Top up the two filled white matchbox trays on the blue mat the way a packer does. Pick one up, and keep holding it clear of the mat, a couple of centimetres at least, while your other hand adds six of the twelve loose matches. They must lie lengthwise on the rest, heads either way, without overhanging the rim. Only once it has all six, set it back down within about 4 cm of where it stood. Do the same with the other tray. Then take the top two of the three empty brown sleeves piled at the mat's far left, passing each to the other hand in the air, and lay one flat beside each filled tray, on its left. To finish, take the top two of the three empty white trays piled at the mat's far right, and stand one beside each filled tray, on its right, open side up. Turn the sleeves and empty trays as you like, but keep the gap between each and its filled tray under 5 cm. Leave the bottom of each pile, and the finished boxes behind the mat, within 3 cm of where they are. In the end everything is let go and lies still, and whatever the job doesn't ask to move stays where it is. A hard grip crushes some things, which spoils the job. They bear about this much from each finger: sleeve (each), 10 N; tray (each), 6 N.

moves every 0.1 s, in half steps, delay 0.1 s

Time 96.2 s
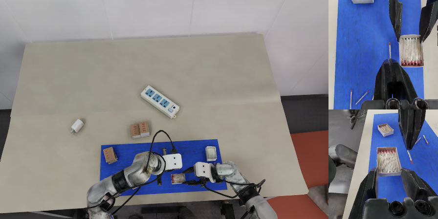C564 R520745301412547493493502600032e576706264 L512742308554584508507504400000e454707279

L507488502
L507488502
L507488502
L506490501
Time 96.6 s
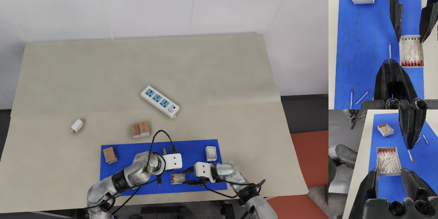C564 R520745301412547493493502600032e576706264 L513741308554584508507505400000e454706279

L504494499
L503496500
hold
hold
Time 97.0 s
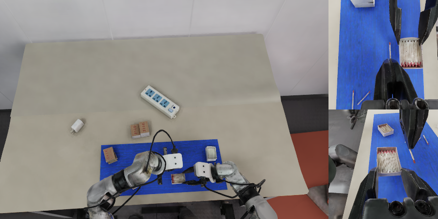C564 R520745301412547493493502600032e576706264 L513740308555583508507506400000e455706279

hold
hold
L503502480
L505502466
L506502458
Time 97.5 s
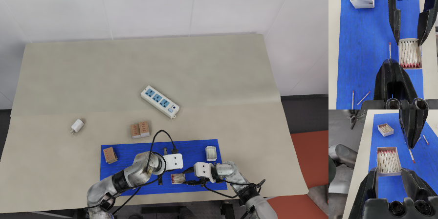C564 R520745301412547493493502600032e576706264 L514740307555583508507506400000e455706279

L504502465
L503504470500502500500
L502508476
L503508478
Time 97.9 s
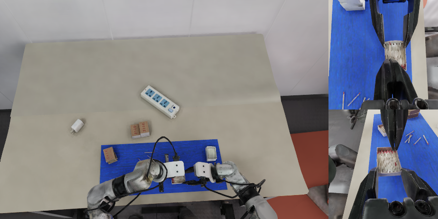C564 R520745301412547493493502600032e576706264 L515740302555583508506506400000e454709278

L502508479
L500506483
L499512486
L501516487
